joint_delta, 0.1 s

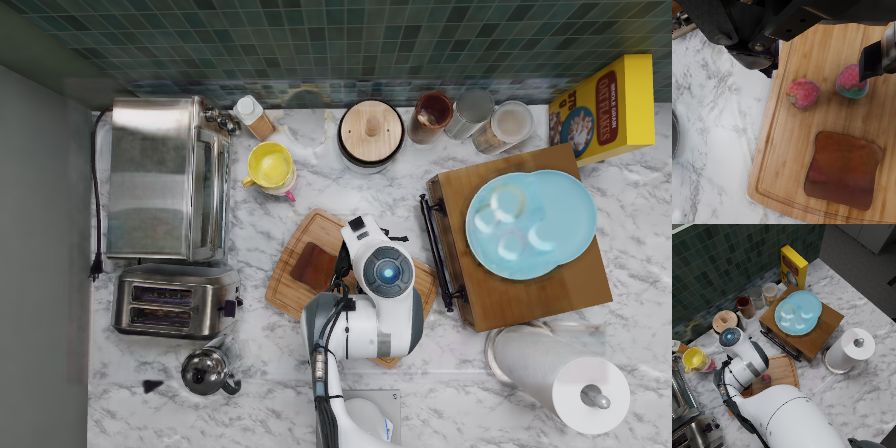R joints 24 -10 -27 -141 -6 132 -70, 461 -24 171, 0 1 -100, -96 29 0, 72. Camera 507 31 1070, 4 2 -100, -1 -100 -2

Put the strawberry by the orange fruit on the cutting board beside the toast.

R499496502502495493505501
